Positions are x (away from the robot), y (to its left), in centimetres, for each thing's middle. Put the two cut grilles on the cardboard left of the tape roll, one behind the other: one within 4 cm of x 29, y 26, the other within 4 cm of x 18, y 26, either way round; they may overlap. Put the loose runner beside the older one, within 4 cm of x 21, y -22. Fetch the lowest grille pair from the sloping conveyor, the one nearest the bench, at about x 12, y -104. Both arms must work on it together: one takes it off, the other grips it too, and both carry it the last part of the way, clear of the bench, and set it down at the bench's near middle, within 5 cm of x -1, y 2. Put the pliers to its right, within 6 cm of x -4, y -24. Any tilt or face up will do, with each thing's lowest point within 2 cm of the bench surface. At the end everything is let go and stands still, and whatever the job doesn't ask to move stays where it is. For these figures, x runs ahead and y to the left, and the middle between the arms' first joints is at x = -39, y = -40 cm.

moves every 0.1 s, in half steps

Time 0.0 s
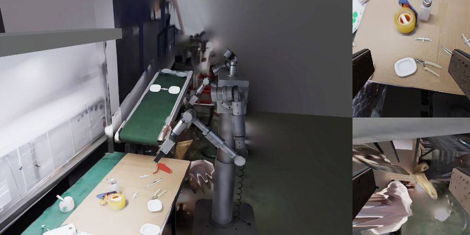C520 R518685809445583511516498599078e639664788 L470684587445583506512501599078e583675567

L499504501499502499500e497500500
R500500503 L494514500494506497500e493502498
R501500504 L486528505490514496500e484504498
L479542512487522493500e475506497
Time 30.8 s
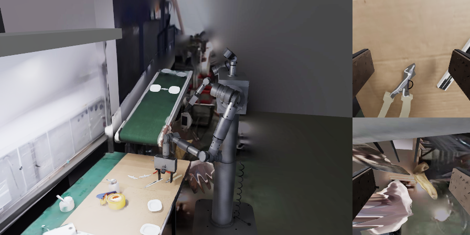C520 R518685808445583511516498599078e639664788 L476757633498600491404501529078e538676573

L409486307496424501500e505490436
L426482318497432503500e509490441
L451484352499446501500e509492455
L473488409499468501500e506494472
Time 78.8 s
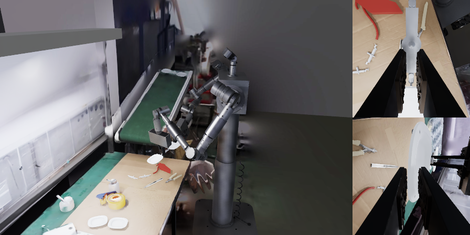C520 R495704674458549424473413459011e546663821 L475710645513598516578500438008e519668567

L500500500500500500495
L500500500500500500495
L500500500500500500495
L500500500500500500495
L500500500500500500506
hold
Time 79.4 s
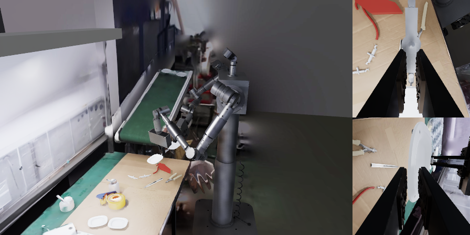C520 R495704674458549424474413459011e546663821 L475710645513598516578500438008e519668567

hold
hold
R500508492 L499508493
R497516483 L499518484
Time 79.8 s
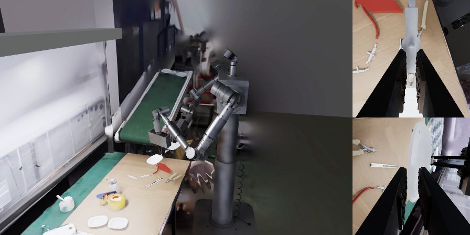C520 R495705673458549424474413459011e546664820 L475711644512598516578500438008e520668566

R497520480 L499520482
R499520479 L499520479
R499518479 L499520479
R499518479 L497520480
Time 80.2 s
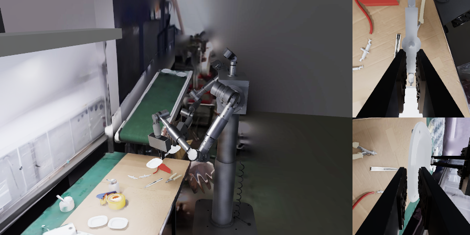C520 R494709669458549424474413459011e546666816 L474715639513598516578500438008e523668563

R500520480e514516478 L497520480
R499518482e516516479 L499518482
R499518482 L499520482
R499518482 L499520482
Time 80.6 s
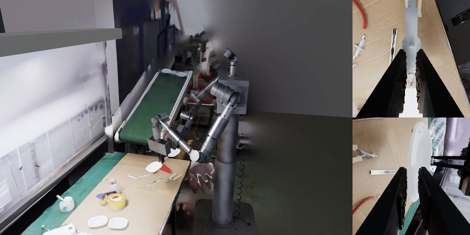C520 R494713665458549424474413458011e548669811 L474719636513598515578500438008e525668560

R497520480 L499520479
R499518479 L499520479
R499518479 L499520482
R497520480 L499520482
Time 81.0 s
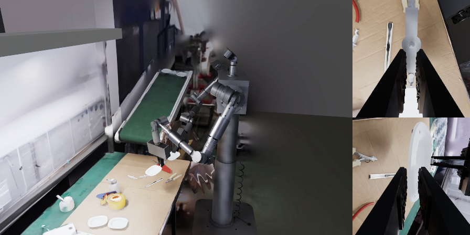C520 R493718660458549424474413458011e548670807 L473724631513598515578500437008e527668557

R497520480e513512476 L497520480
R499516482e516512476 L499518482
R500518483 L499518482
R500518480 L499520482
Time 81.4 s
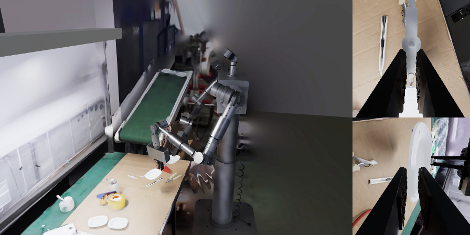C520 R493722657458549424474413458011e550672802 L473728627513598515578500437008e529668555

R499520479 L497520480
R497520480 L497520480
R497518480 L497520480
R499520479 L499520479
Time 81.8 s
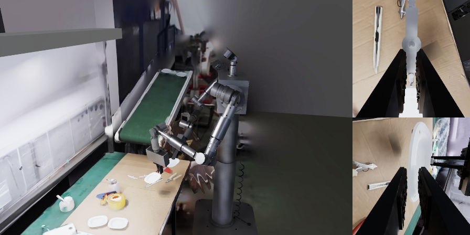C520 R492726652458549424474413458011e550673797 L472732623513598515578500437008e531668553

R499520479 L500520480
R499516482 L499518482
R499516482e513508476 L497518483
R497518480e513508473 L499520482
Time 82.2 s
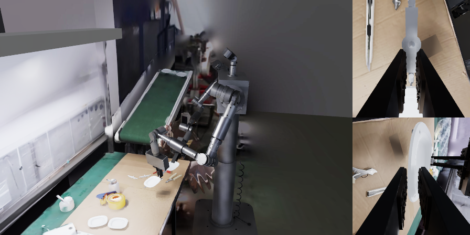C520 R492730648458549424474413458011e551674792 L472736619513598515578500437008e533668551

R500520480 L500520480
R500520480 L497520480
R499518479 L497520480
R497520480 L497520480
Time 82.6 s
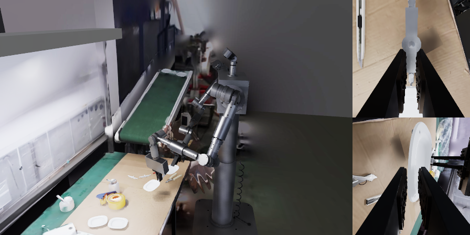C520 R491734644458549424474413458011e552675787 L471741615513598515578500437008e534667549

R497520480 L499520482
R499516482 L499518482
R500516480 L499518482
R497518480 L499518482
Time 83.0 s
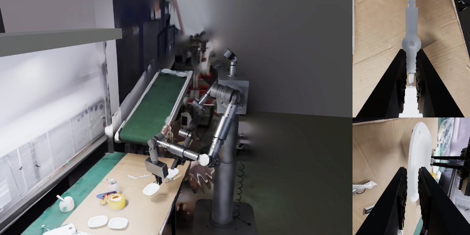C520 R491738640458549424474413459011e551674781 L471745611513598515578500437008e536667548

R497518480 L499518482
R499518479e507500470 L497520480
R499520479e507500470 L499520479
R500520480 L500520480
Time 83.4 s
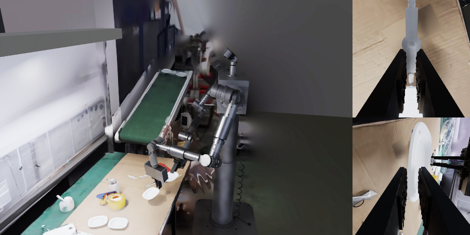C520 R490743636458549424474413458011e552674775 L471749607513598515578500437008e537667546

R497520480 L499520482
R497516480 L497518483
R500516480 L497518483
R499518482 L500518483
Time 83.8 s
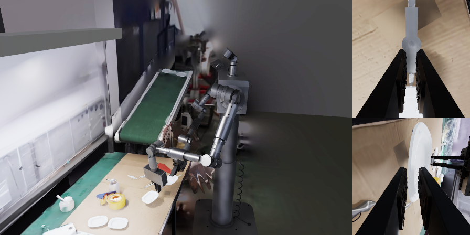C520 R490747632458549424474413458011e551673769 L470753603513598515578500437008e538666545

R500516483 L500516486
R499512484 L499514484
R499512487 L499512487
R500510486 L500512489
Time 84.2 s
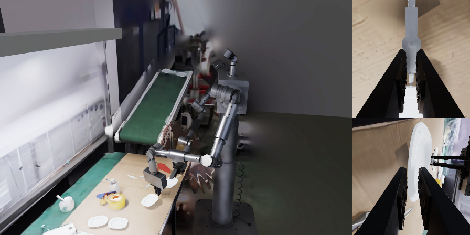C520 R489750629458549424474413459011e550672764 L470756600513598515578500437008e538666545

R499510487 L499512490
R499510490 L499510490
R500508492 L500508492
R500506492 L500508492
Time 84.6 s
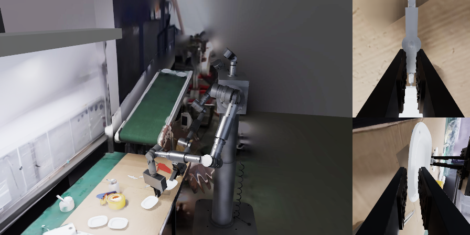C520 R489752628458549424474413459011e550670761 L469758598513598515578500437008e538666544

R500506492 L500508494
R500506492 L500506494
R499504493 L500504494
R500504494 L500504494
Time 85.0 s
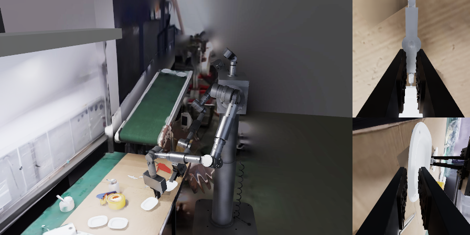C520 R489753626458549424474413459011e550669758 L469759597513598515578500437008e539666544

R500504494 L499506496
R500504494 L500506497
L501502499
R499502499
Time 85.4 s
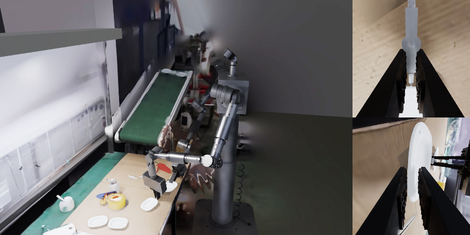C520 R489754626458549424474413458011e550669756 L469760596512598516578500437008e539666544

R500504500 L500502500
hold
R500504500
R501506499 L500502500
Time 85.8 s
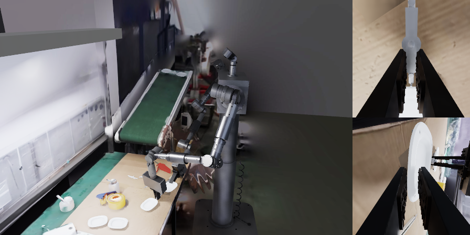C520 R489755625458549424474413459011e549668755 L469760596513598516578500437008e539666544

R501504499
R500504500 L500502500
R501504499 L500504500
R501504499
